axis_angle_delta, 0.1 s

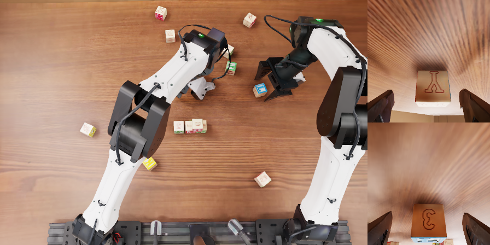R 414 -211 21, -14 41 -90, -95 -30 1, 73. L 448 73 28, 23 46 -86, -89 45 1, 73. Camera 64 30 787, 30 1 -95, -1 -100 -1

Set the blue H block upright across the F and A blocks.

right position: -0.1 0.0 0.0; rotation: -0.79 0.42 0.45 0.2; gripper: 7.3
left position: -0.7 -0.1 -1.0; rotation: -0.07 0.93 0.36 1.3; gripper: 7.4
